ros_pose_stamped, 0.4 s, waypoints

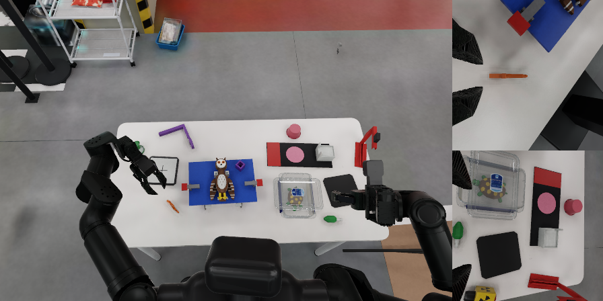R 344 -400 264, 48 0 -87, 0 -100 0, 95. L 431 296 91, -37 -33 -87, -68 74 1, 33. Camera 1 41 1280, 45 -2 -89, -3 -100 1
right_pose: {position: {x: 0.3437, y: -0.4000, z: 0.2636}, orientation: {x: 0.968, y: 0.001, z: 0.250, w: 0.001}}
right_gripper: {position: 0.0946}
left_pose: {position: {x: 0.4311, y: 0.2960, z: 0.0912}, orientation: {x: 0.352, y: -0.899, z: 0.089, w: 0.243}}
left_gripper: {position: 0.0325}

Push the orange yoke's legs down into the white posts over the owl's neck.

right_pose: {position: {x: 0.3437, y: -0.4001, z: 0.2636}, orientation: {x: 0.968, y: 0.002, z: 0.250, w: 0.002}}
left_pose: {position: {x: 0.4155, y: 0.2842, z: 0.0540}, orientation: {x: 0.353, y: -0.899, z: 0.096, w: 0.239}}
left_gripper: {position: 0.0312}
